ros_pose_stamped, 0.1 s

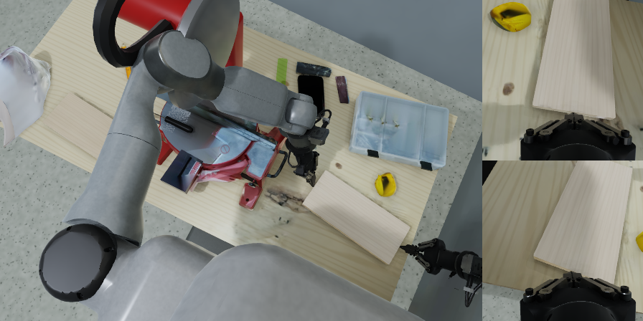R 338 -377 18, 4 52 -85, 97 17 14, 0. L 393 -79 20, -26 -48 -84, -97 8 25, 0. Camera 100 19 1022, 25 13 -96, 44 -90 0
right_pose: {position: {x: 0.3385, y: -0.3767, z: 0.0181}, orientation: {x: -0.605, y: -0.749, z: -0.223, w: 0.156}}
right_gripper: {position: 0.0000}
left_pose: {position: {x: 0.3928, y: -0.0787, z: 0.0196}, orientation: {x: 0.673, y: -0.682, z: 0.086, w: 0.273}}
left_gripper: {position: 0.0000}

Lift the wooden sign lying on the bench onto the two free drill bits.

right_pose: {position: {x: 0.3374, y: -0.3823, z: 0.0211}, orientation: {x: -0.604, y: -0.748, z: -0.226, w: 0.158}}
left_pose: {position: {x: 0.3945, y: -0.0718, z: 0.0224}, orientation: {x: 0.672, y: -0.682, z: 0.087, w: 0.275}}
